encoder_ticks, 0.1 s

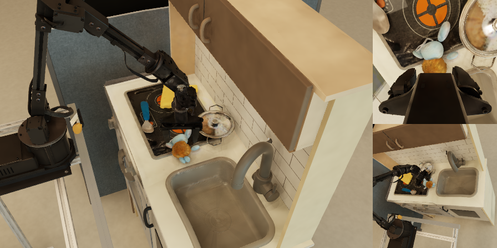R joints -10 18 27 4 42 -83, 293 -52 130, 1 0 -100, 93 -36 1, 56. Camera 92 -622 775, 25 66 -71, 93 -36 0
1931,2253,2357,2090,2530,1106,56

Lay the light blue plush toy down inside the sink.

1928,2255,2361,2089,2529,1106,56
